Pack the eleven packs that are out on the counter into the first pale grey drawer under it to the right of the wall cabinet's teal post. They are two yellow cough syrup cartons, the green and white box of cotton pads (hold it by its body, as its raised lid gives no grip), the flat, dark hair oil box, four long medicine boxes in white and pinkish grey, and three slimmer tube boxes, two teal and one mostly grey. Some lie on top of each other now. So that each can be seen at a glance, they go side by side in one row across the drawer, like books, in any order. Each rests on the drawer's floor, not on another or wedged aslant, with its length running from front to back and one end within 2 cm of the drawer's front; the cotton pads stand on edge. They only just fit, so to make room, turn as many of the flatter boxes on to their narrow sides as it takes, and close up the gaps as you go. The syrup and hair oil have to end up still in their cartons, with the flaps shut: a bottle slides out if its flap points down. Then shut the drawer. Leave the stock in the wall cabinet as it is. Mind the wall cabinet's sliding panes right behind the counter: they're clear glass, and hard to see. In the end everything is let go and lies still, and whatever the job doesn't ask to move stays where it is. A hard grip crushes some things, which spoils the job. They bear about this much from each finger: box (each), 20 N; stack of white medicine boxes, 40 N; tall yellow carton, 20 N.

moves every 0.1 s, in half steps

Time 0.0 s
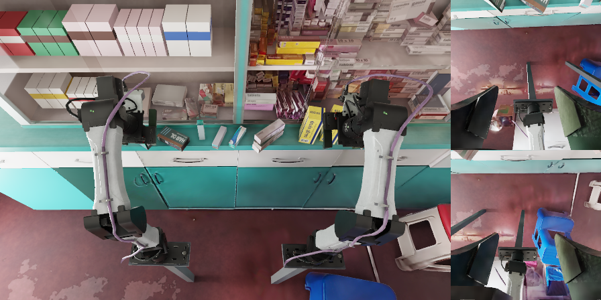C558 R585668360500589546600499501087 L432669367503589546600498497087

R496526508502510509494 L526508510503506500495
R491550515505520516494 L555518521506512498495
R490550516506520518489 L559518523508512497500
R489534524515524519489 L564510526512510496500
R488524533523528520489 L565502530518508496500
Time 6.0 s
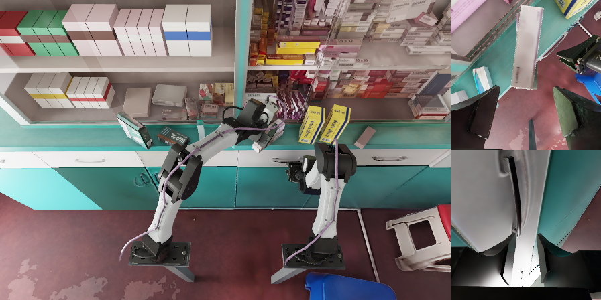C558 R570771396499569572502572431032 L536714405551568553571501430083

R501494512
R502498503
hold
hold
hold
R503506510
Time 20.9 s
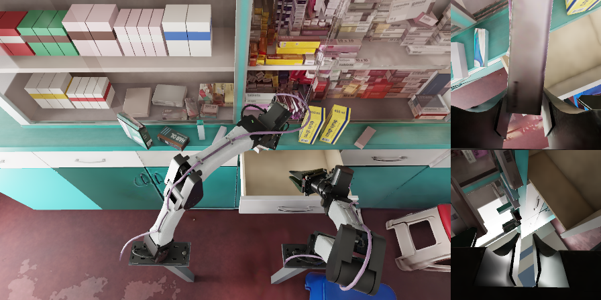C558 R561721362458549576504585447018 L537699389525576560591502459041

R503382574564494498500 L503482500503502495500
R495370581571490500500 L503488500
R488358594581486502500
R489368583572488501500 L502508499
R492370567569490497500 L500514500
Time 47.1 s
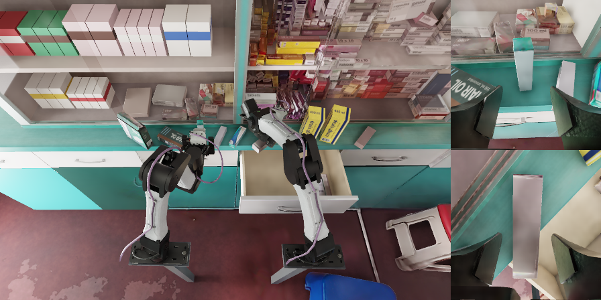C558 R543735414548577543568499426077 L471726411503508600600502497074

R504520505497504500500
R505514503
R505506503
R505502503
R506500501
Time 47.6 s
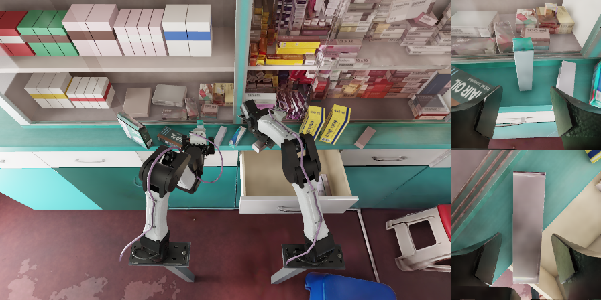C558 R542738414548577542568498426077 L471726411503508600600502497074

R506498501
R506500501
R506500501
R504500502
hold
hold
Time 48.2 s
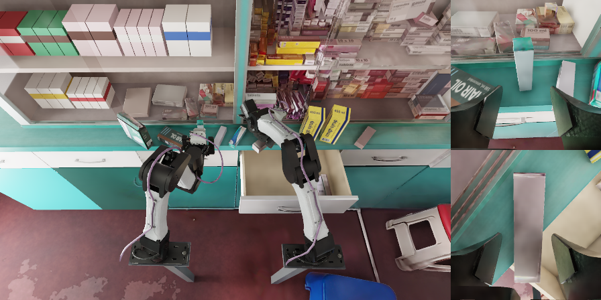C558 R542737414548577542567499426077 L471726411503508600600502497074

hold
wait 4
R503500500500500500494
R503500500500500500494
R502500499500500500489
R500500500500500500489
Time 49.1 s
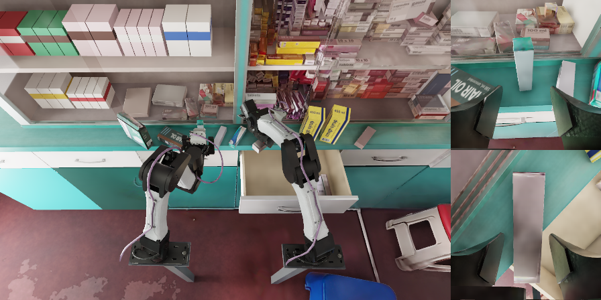C558 R542737414548577542567499426069 L471726411503508600600502497074

R502500499500500500489
R502500499500500500489
R502500499500500500489
R502500499500500500489
R502500499500500500489
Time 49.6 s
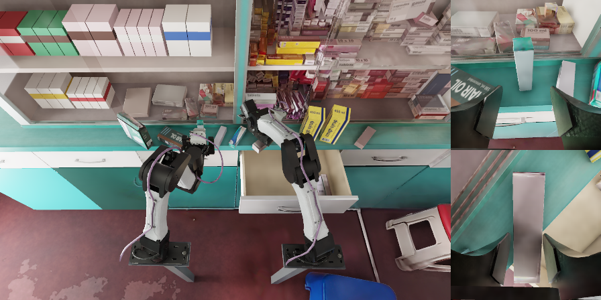C558 R542737414548577542567499426047 L471726411503508600600502497074

R500500500500500500489
R502500499500500500489
R502500499500500500489
R500500500500500500489
R500500500500500500489
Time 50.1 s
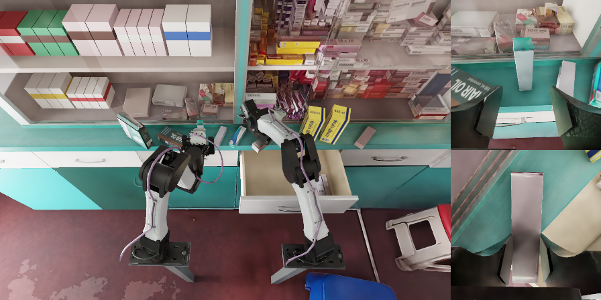C558 R542737414548577542567499425037 L471726411503508600600502497074

R500500500500500500494
R500500500500500500494
R501480492500500500494
R502460486500500500504
R506442472500498500500
R512424457498496501500
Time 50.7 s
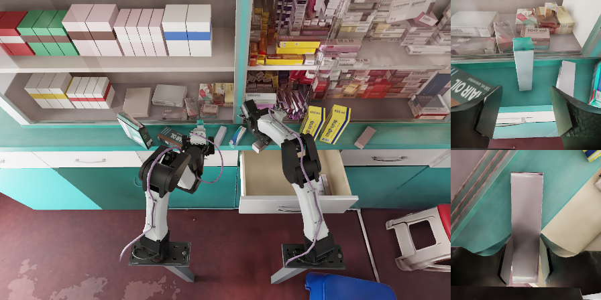C558 R543737412549577540567497425037 L471726411503508600600502497074

R524422437498488501500
R534422433501480504500
R536432436503476508500
R534450453509472511500
R530466461510468513500
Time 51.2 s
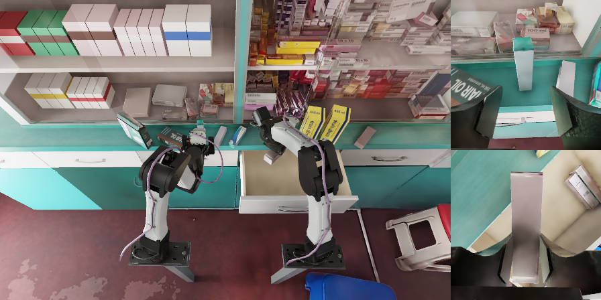C558 R554731394547580538572490431037 L471726411503508600600502497074

R529478462510466513500
R512474483511470511500
R512480493513468513500
R517488492514464514500
R531500478511462514500
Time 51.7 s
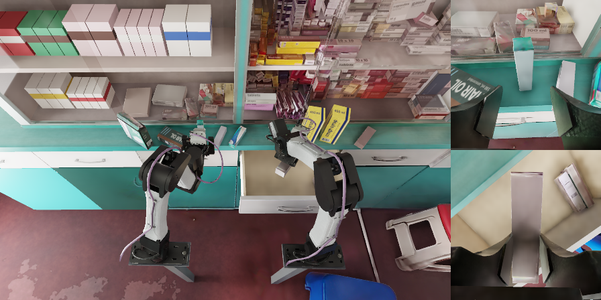C558 R564734382539583540581489443037 L471726411503508600600502497074

R518490494513468513500
R512496516516464513500
R514510527516460513500
R529528520513458513500
R518512526514464512500
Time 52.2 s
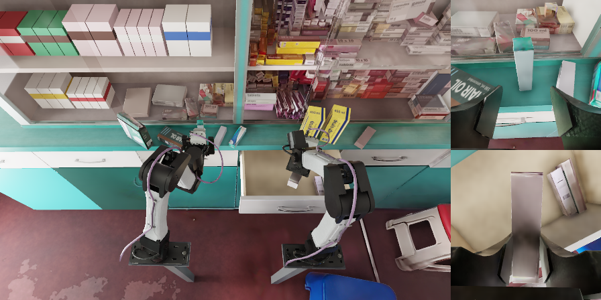C558 R573742375531586540588489454037 L471726411503508600600502497074

R513510538517460512500
R513516548520458512500
R525534544516456513500
R518532539513462510500
R515540539512458509500
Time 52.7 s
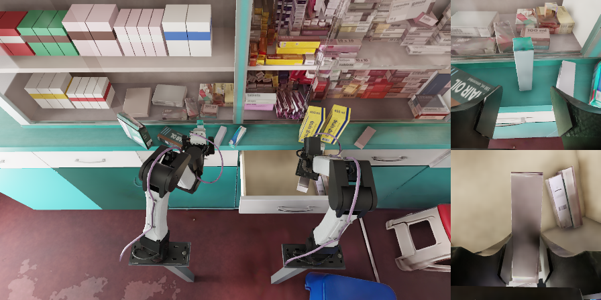C558 R583751375520589542595494469037 L471726411503508600600502497074

R517542540513456510500
R527548540513456510500
R521538537512462509500
R513528536513462507500
R506518536516464508500
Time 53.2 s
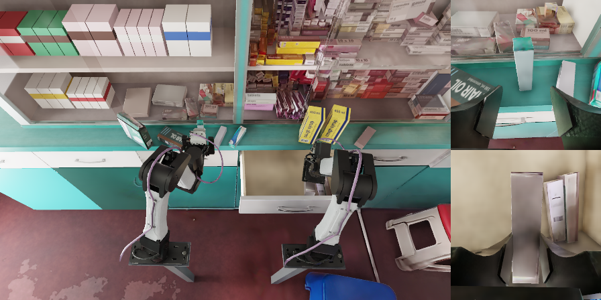C558 R590761374511591541598496482037 L471726411503508600600502497074

R507516535516468508500
R506516533515472506500
R503512533515474506500
R499506534517476505500
R500500536517478505500
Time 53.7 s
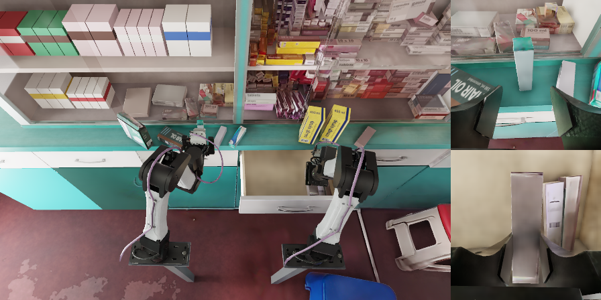C558 R594767373505591540600498492037 L471726411503508600600502497074

R499500537517480505500
R500502536515480506500
R500502536515482506500
R500496538517484505500
R495488545519486505500
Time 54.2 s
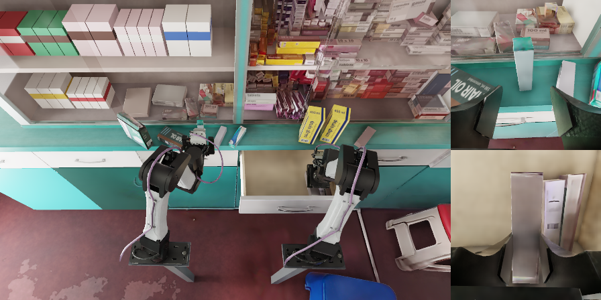C558 R596770372502592539600500497037 L471726411503508600600502497074

R493484546519486505500
R492484545518488504500
R493486543518488504500
R493486543518490504500
R495486539515492503500
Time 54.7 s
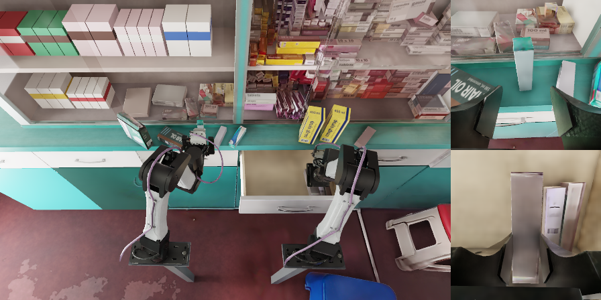C558 R596770374499590543600501500037 L471726411503508600600502497074

R496488531511494501500
R498492520508496501500
R498498507
hold
R499502496
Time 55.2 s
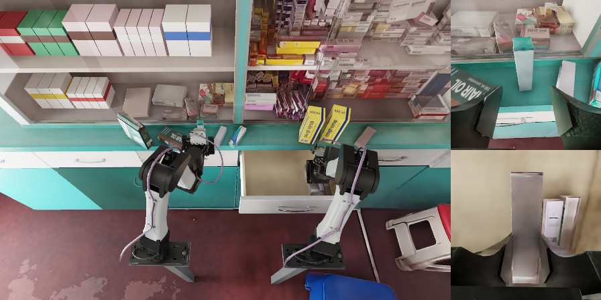C558 R595768378498588548600501502037 L471726411503508600600502497074

R498502494
R498502494
R498502494
R498502494
R498502494
R498502494
R498502494
R501502494
R501502494
R501502494
R499502496
R499502496
R499502496
R501502494
R499526496492500499508 L497502510502498499495
R496548498484500500500 L496506521503498498495
R498560497483500498500 L495506527504498499495
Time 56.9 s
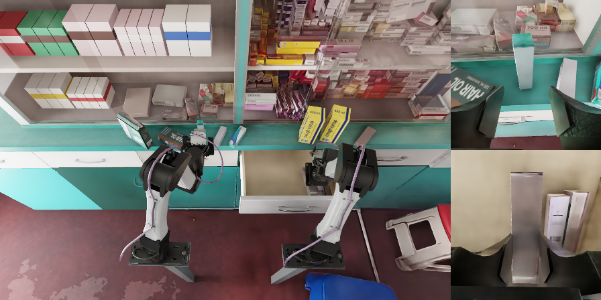C558 R595773376497590543600503502037 L471729412503510600600502497069

R500554503488500497500 L498496532508496497495
R501534502495500497500 L499482537510496497495
R505524503 L500476538512496496500
R509520505505500496500 L500478538512498496500
R509524498505500496508 L497484535510498497500
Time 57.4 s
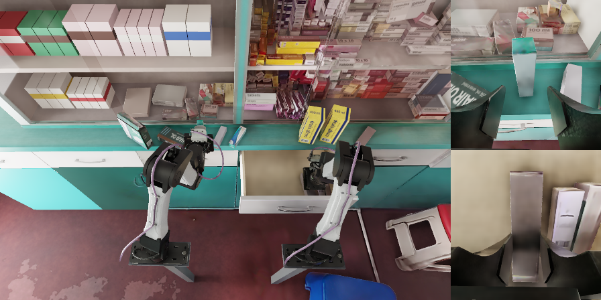C558 R594780374497592538600503502038 L471729416501508600600502499065

R515526490 L498486530509498495500
R523524487 L500484526510498497500
R537518489 L500480523510498497500
R544512491 L499480521510498497500
R535506496 L499478518510498497500
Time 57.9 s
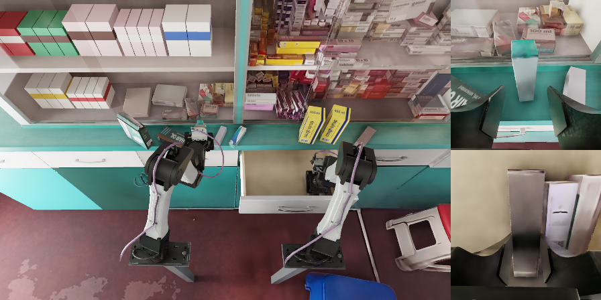C558 R599784371498592538600501500038 L471730419500507600600501499065

R528506500 L498478517509498495500
R525504506 L498478514509498495500
R528504506 L498478514509498495500
R529504505 L498480514509498498500
R524508501 L500482513508500497500
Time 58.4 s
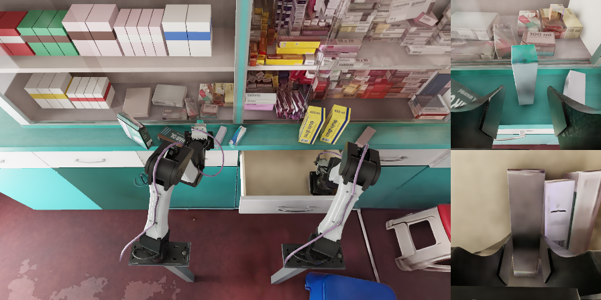C558 R603784371498592539600501501038 L471729420500506600600501500065

R517512499 L499486508506500498500
R516516498 L500490503
R513516497 L501494502
R513512497
R513508500
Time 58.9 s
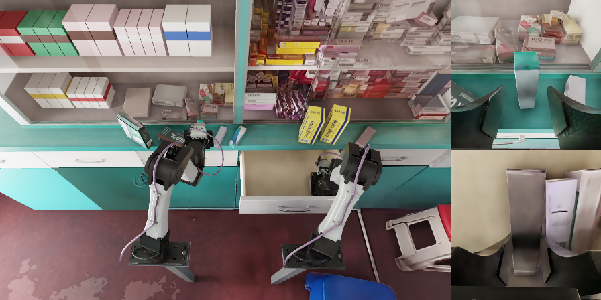C558 R604785370497592540600502502038 L471727421500503600600500500065

R512508499
R512508499
R512510499
R513508500
R510508500
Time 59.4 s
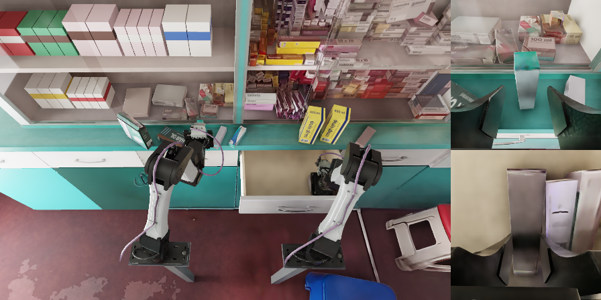C558 R604785370496591540600503503038 L471727421500503600600500500065

R510508500
R510506500
R510506500
R510506500498502497514 L500500500500500500494
R510506500498502497512 L500500500500500500494
R510504500498502497508 L502500499500500500489
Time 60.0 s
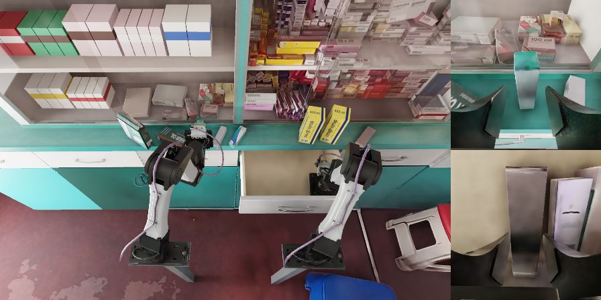C558 R604787370496592539600504503050 L471727421500503600600500500058

R510498503 L500500500500500500489
R507496502 L500500500500500500489
R504496502 L502500499500500500489
L502500499500500500489
L500500500500500500489
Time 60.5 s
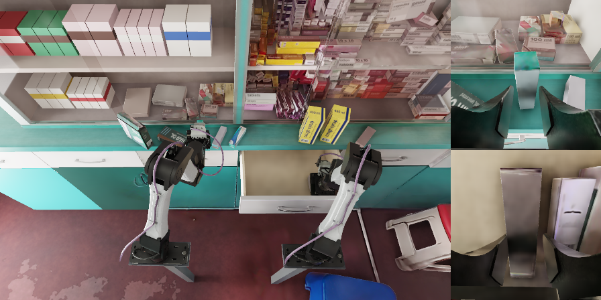C558 R605787370497592539600502502050 L471727421500503600600500500039

L502500499500500500489
L502500499500500500489
L502500499500500500489
L500500500500500500489
L500500500500500500489
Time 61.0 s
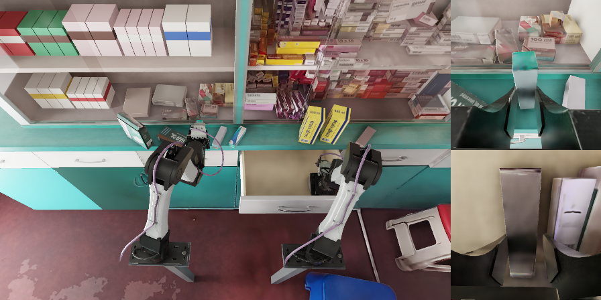C558 R605787370497592539600502502050 L471727421500503600600500500025

L500500500500500500489
L500500500500500500489
L500500500500500500494
L500500500500500500494
R500470500 L499482493500500500494
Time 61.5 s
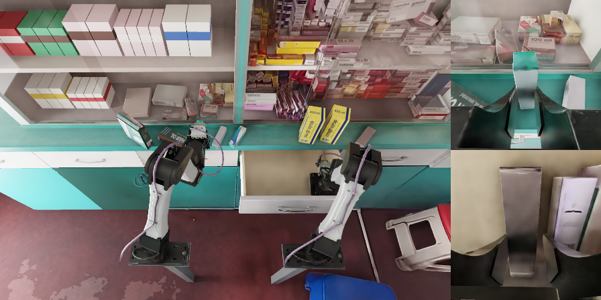C558 R605787370497592539600502502050 L471727421500503600600500500024

R501442502 L499462486500500500504
R498414507506500501500 L503444478
R496400511510500500500 L506426469496500501500
R480400511520502499500 L535414457487500500500
R465404504527504502500 L556422445476498499500
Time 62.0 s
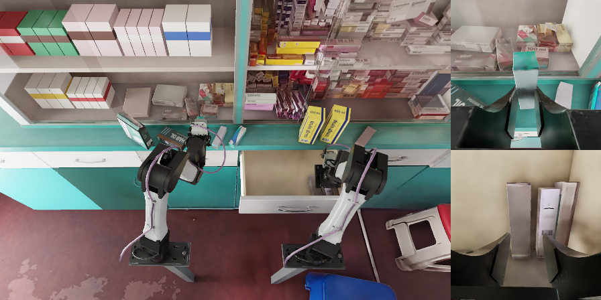C558 R607770373501589545600498501050 L474717418501504600600500499024

R455420505531504504500 L570454440464498500500
R455428520537504504500 L568488441456496502500
R459434538542504502500 L557506450454492503500
R459434545547504501500 L552522449452490504500
R461428551550504502500 L552526446454490503500
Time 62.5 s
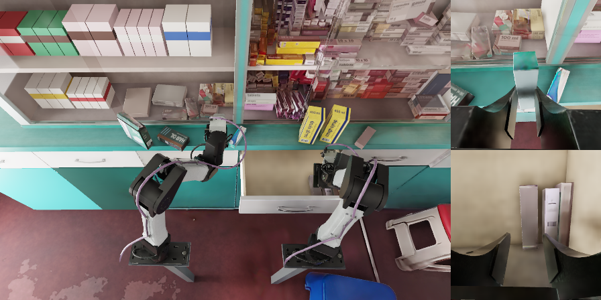C558 R602760371504583556600497498050 L491712410504522598600499496024

R465426553551504500500 L547522447456490502500
R468422556554504501500 L544528450458490502500
R468422553554506501500 L542538449458488502500
R470420552554506501500 L540554448457488503500
R471414554556506499500 L542574447454490506500
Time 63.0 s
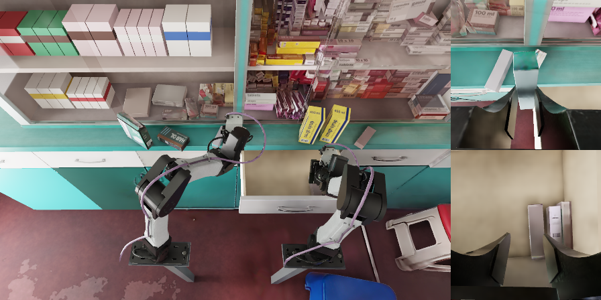C558 R596751376506567574600497494050 L508716404504543590600495497024

R473410552557506498500 L539588443452490510500
R471408551557506498500 L535586441452490510500
R471406551559506497500 L535580441453492509500
R471404551559506497500 L535576441455492508500
R472400548560506498500 L538578442455494508500
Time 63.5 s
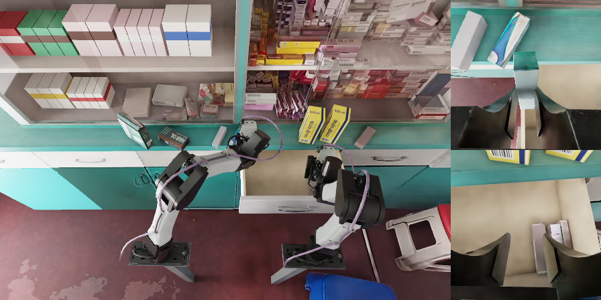C558 R591742381511549586599495491050 L521729398503562578600496500024

R473396550560506498500 L534584437453494509500
R471396551561506500500 L532588434452496510500
R470396549560506498500 L525588432452496510500
R473412552556506499500 L515590432452496510500
R478426556550506502500 L505594432452496510500
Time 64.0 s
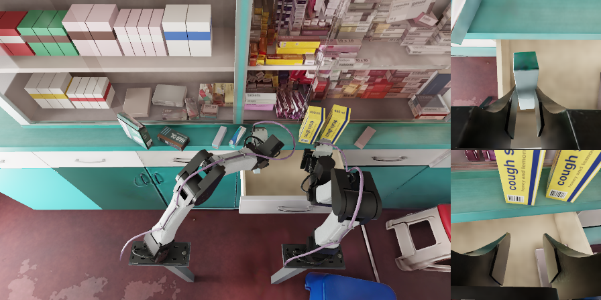C558 R587732389515527595599494486050 L532743392503578563600496501024

R482434560545506502500 L499596432453498512500
R486430567544504504500 L495598430453498512500
R489426570541502503500 L495598430453500512500
R492438560535500503500 L494590431456500512500
R489450544529498505500 L488566440463498511500
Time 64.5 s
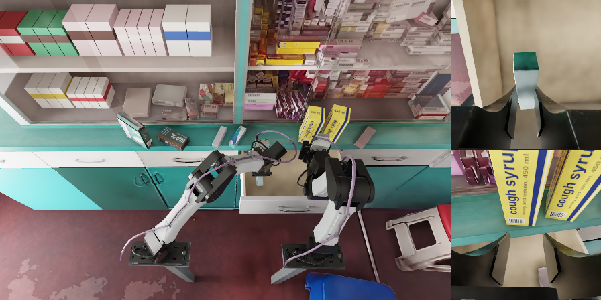C558 R587728398519515597598494482050 L536761385503589546600497501024

R488460533524498504500 L484554444466498512500
R485464527522496505500 L482546448469498512500
R485462527522496505500 L483544452472498512500
R486464524521496504500 L477546452473498514500
R486466521519496505500 L473540453473500514500
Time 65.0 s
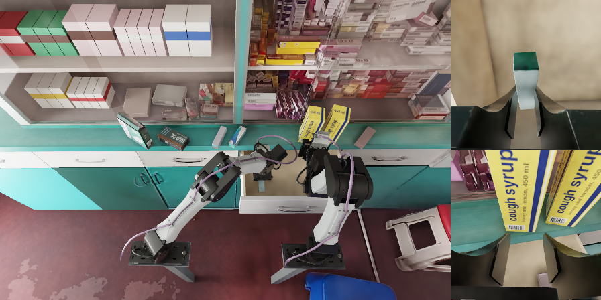C558 R588728401519514597598494481050 L538769382503593536600496501024

R485466520519496505500 L472534455476500514500
R485468520519496505500 L475528459477498513500
R486470518519496505500 L475526461479498512500
R486470518519496505500 L472526461478498515500
R485468520519496505500 L471528460478498515500
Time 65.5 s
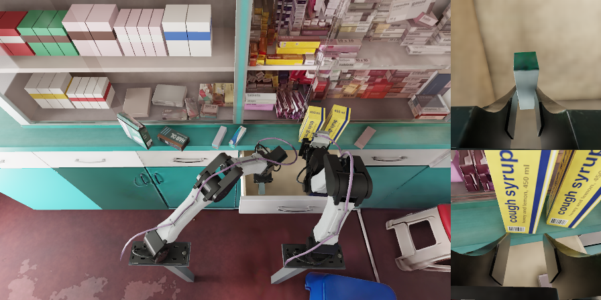C558 R588728402519514597598494481050 L539773380504595532600496501024

R486466518519496505500 L470522462481498515500
R485466517519496505500 L466516463481498515500
R486468514519496505500 L467510465483498514500
R486468514519496505500 L468510466484498512500
R486468514519496505500 L468510466486498514500
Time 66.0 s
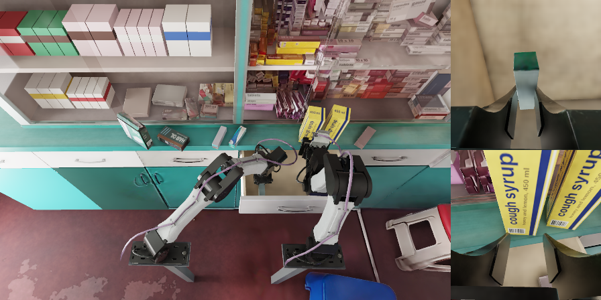C558 R588728403519512597598495481050 L539775380504595530600496500024

R486468514518496504500 L467510468486498514500
R489468511515496503500 L468510469486498514500
R492472509512498503500 L472508474487498513500
R495482504508498501500 L477506480490498510500
R497490502 L484504487493498508500
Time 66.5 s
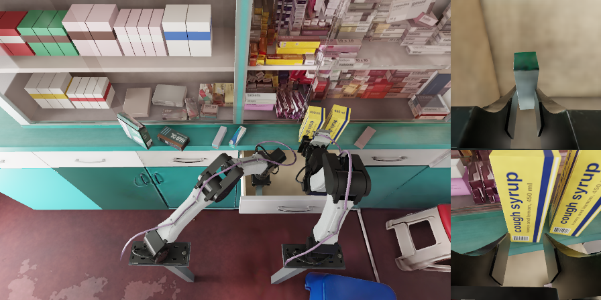C558 R586724404518506598598498482050 L535776376498597524600502502024

R497496500 L493500495
hold
R499504498
R499504498
R499504498
R499504498
R499504498
R499504498
R502504499
R502504499
R502504499
R502504499
R502504499
R502504499
R502504499
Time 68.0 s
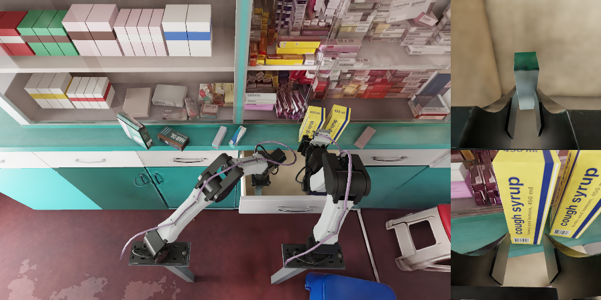C558 R586723404518504598598498482050 L535776376497597523600503502024

R502506503499500498537 L498516491489500499508
R501506507499500498537 L495534481476500499500
R501506512499500498524 L494546469466500499500
R502506516 L485552461463500501500
R502506519 L478540466468500502500
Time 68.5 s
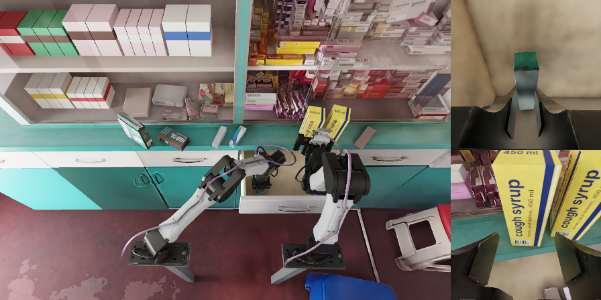C558 R586723406518504598598498482086 L536784372498599512600502502024

R502508519500502500500 L480528472476500501500
R505510522 L487516480484502500500
R504512525 L492512486490502500500
R508506529502502499500 L491512489493502501500
R509506531 L491514489493502501500
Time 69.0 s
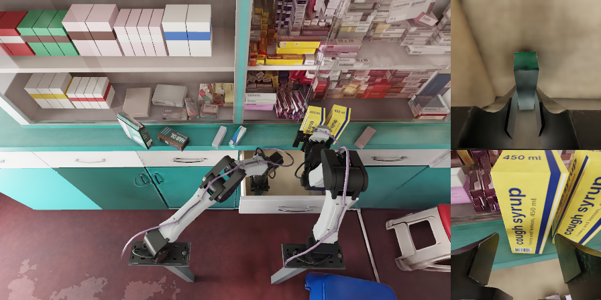C558 R586723410518502598598499482086 L535787370497600506600502502025

R507508522 L491514489493502501500
R508508519500502500500 L491514489493502501500
R509508518 L490514490496502501500
R511510520500504500500 L490514490
R511510520 L490516490496502501508
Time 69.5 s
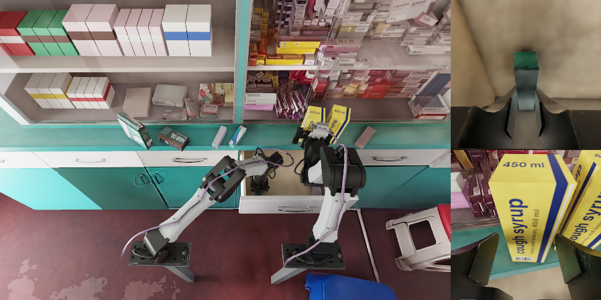C558 R587723414518501598598499482086 L535787370498600505600502502025

R511510520500504500500 L490516490
R512510519 L490516490
R511510511 L490516490
R509510505 L490516490
R510510503 L491514492
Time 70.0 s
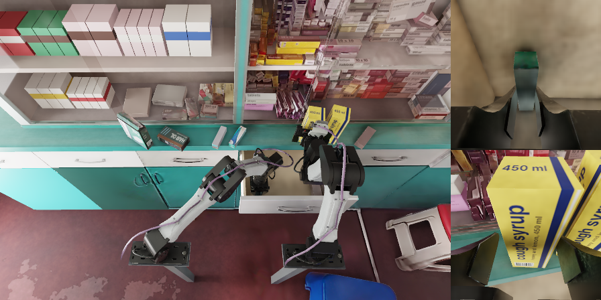C558 R587723417518500598598499482086 L535787369498600505600502502025

R508510504 L492512493
R508510504 L493508495
R507510502 L493506495
R506506501 L493506495
R506504501 L493506495
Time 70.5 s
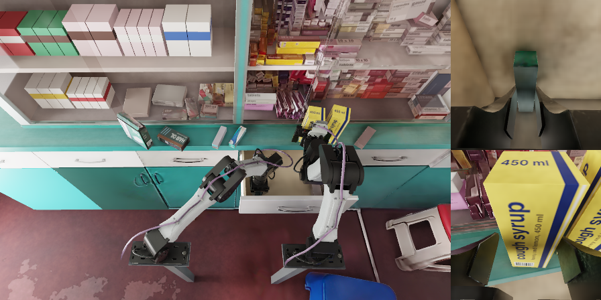C558 R587724417518501598598499482086 L535788369498600504600502502025

R506500501 L493506495
R504500499 L493506495
R504500499 L493506495
R504500499 L493506495
L493506495
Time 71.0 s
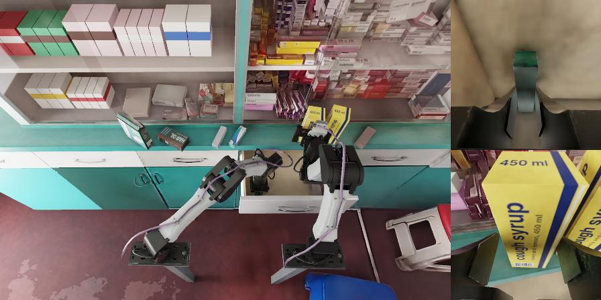C558 R587724417519501598598499481086 L535788369498600504600502502025

L493506495
R502500499502500499494 L493506495497500502530
R502500499502500499494 L493506495497500502530
R502500499502500499489 L496500498498500501519
R500496500502500499489 L504486505
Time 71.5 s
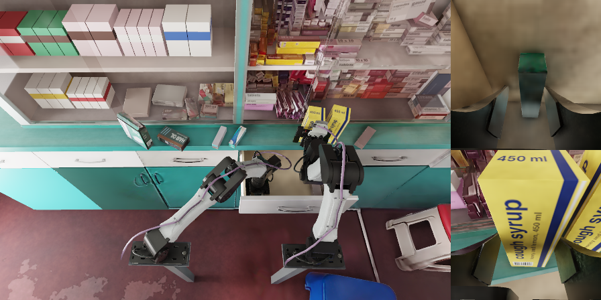C558 R587725417519502598598499481076 L533791367496600502600504501054

R500494500502500499489 L507480509
R500494500502500499489 L506482508
R497494500502498499489 L506482508
R496494501502498499489 L506482508
R493494501502498499489 L506482508
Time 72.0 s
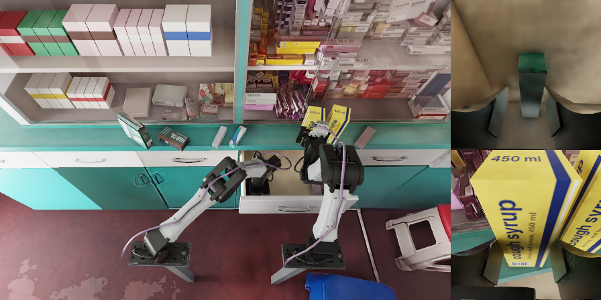C558 R588725417521502598598499479063 L533791367496600502600504501054

R493494501502498499494 L506482508
R494494499502498499494 L506482508
R497462490510498500494 L506456508
R498428481517498499504 L506430508
R498396471526498497500 L509404508
